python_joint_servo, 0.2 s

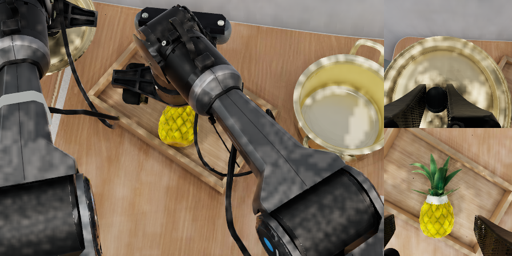R joints 39 112 -90 -8 65 42, 335 97 109, 20 1 -98, 4 -100 0, 90. L joints 20 90 -75 -2 44 18, 397 301 182, 48 19 -86, 10 -98 -16, 23. Camera -53 22 911, 40 6 -92, 15 -99 0
right.servo_j([0.684, 1.961, -1.579, -0.139, 1.141, 0.725])
right.gripper.move(0.090)
left.servo_j([0.346, 1.571, -1.306, -0.039, 0.766, 0.322])
left.gripper.move(0.023)

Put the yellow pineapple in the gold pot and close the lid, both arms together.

right.servo_j([0.687, 1.975, -1.561, -0.143, 1.114, 0.735])
left.gripper.move(0.016)
